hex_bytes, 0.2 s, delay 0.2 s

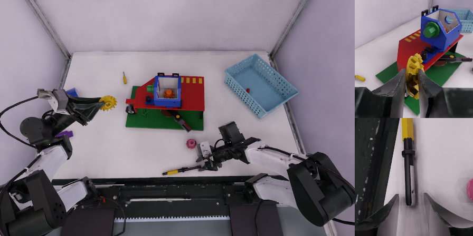R 99 811 211, -83 53 -18, -20 2 98, 34. L -267 588 373, 76 -13 64, 64 0 -76, 14. Camera 837, 1 88 47, 100 -1 0

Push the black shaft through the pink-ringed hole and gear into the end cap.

8027FA8017EB7FE803FFF800800800800800800FFF
